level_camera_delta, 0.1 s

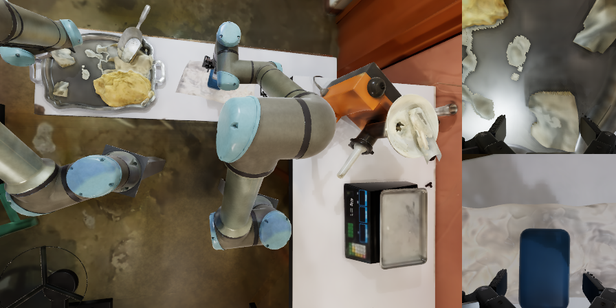R 111 951 389, -1 100 0, -97 -1 22, 88. L -555 1005 448, 6 100 2, -92 6 -38, 88. Camera 1051, 18 98 2, 98 -18 0

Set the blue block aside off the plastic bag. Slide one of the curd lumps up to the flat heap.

R499514500 L498515500500502500500
